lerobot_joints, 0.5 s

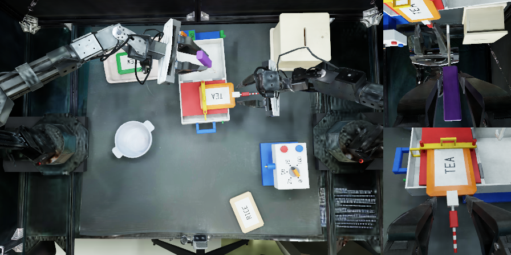R joints -42 -9 53 93 35 -123, 141 -120 127, -3 82 -57, 100 5 1, 38. L joints 37 6 14 115 -41 84, 203 -12 241, -10 -84 -53, 99 -10 -2, 20. Camera -9 5 871, 7 2 -100, -1 -100 -2
{"right_j1.pos": -41.8, "right_j2.pos": -8.6, "right_j3.pos": 53.5, "right_j4.pos": 93.3, "right_j5.pos": 34.6, "right_j6.pos": -122.9, "right_grip.pos": 60, "left_j1.pos": 37.3, "left_j2.pos": 6.4, "left_j3.pos": 14.4, "left_j4.pos": 114.7, "left_j5.pos": -41.2, "left_j6.pos": 84.2, "left_grip.pos": 32}

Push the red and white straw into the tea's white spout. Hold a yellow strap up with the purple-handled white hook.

{"right_j1.pos": -41.6, "right_j2.pos": -8.1, "right_j3.pos": 53.7, "right_j4.pos": 93.5, "right_j5.pos": 34.9, "right_j6.pos": -123.0, "right_grip.pos": 61, "left_j1.pos": 38.4, "left_j2.pos": 8.1, "left_j3.pos": 12.8, "left_j4.pos": 115.5, "left_j5.pos": -43.0, "left_j6.pos": 85.8, "left_grip.pos": 0}
